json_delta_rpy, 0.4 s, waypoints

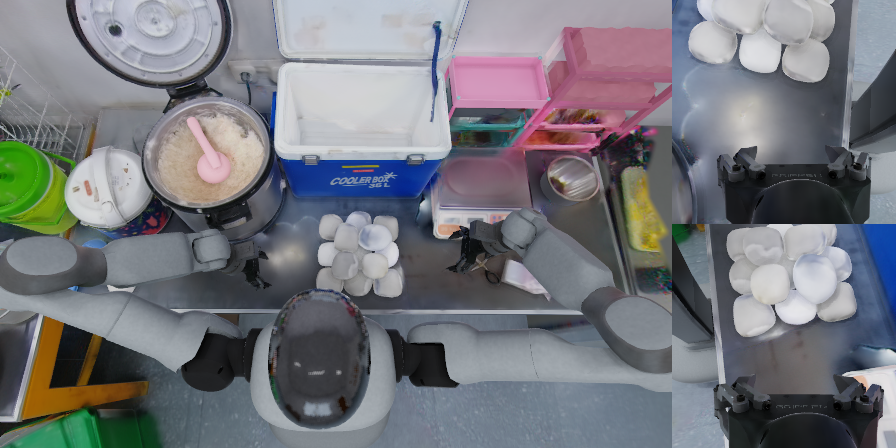R 294 -357 184, 7 33 -94, 98 -18 1, 92. L 248 179 117, 4 -36 -93, -98 -17 3, 84. Camera -12 -14 1308, 33 -1 -94, 1 -100 1

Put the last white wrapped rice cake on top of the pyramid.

{"right": {"rotation": {"roll": 0.1, "pitch": 0.0, "yaw": 0.1}, "grip": 0.90}, "left": {"position": {"x": -16.0, "y": 169.3, "z": 1.2}, "rotation": {"roll": 0.8, "pitch": 0.6, "yaw": 7.5}}}
